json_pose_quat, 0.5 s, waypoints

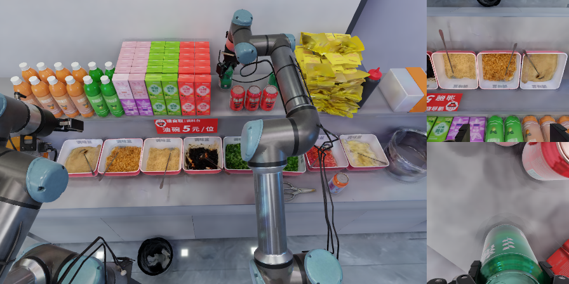R 850 -116 352, 16 13 -98, -64 77 0, 66. L 377 410 546, 50 0 -87, -1 100 -1, 88. Camera -115 -7 1170, 57 -3 -82, -3 -100 2
{"right": {"position": [0.850, -0.116, 0.352], "rotation": [0.099, -0.339, 0.935, 0.036], "gripper": 0.066}, "left": {"position": [0.377, 0.410, 0.546], "rotation": [0.258, -0.007, 0.966, -0.003], "gripper": 0.088}}

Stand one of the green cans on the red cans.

{"right": {"position": [0.815, -0.148, 0.425], "rotation": [0.095, -0.089, 0.991, 0.009], "gripper": 0.049}}
